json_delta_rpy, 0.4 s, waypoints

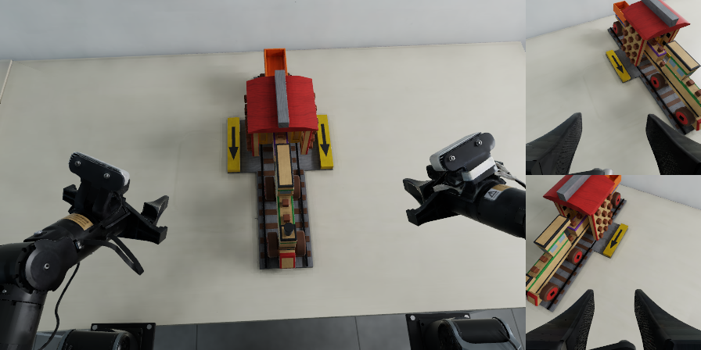R 236 -229 253, 62 33 -71, 47 -88 0, 43. L 224 222 249, 67 -32 -67, -44 -90 0, 69. Camera -25 34 827, 43 -1 -90, -3 -100 0

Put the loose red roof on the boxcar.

{"right": {"position": {"x": -12.1, "y": 2.0, "z": -5.8}, "rotation": {"roll": 1.0, "pitch": -2.4, "yaw": 1.3}, "grip": 0.44}, "left": {"rotation": {"roll": 0.0, "pitch": 0.1, "yaw": 0.0}, "grip": 0.70}}
